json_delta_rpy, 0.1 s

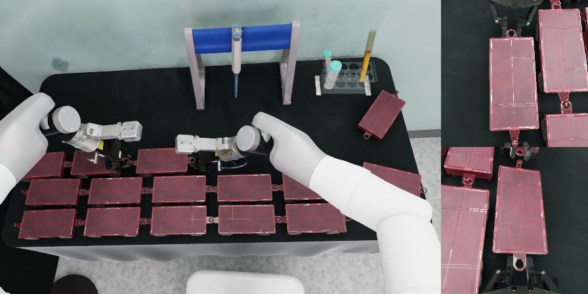R 464 155 37, 7 70 -71, 99 6 16, 18. L 451 351 59, 2 -31 -95, -100 -5 0, 18. Camera 142 2 886, 39 8 -92, 5 -100 -7

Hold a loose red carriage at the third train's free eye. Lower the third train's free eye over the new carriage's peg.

{"right": {"position": {"x": 0.1, "y": -0.3, "z": -0.4}, "grip": 0.00}, "left": {"position": {"x": 0.1, "y": -3.3, "z": -0.7}, "grip": 0.00}}
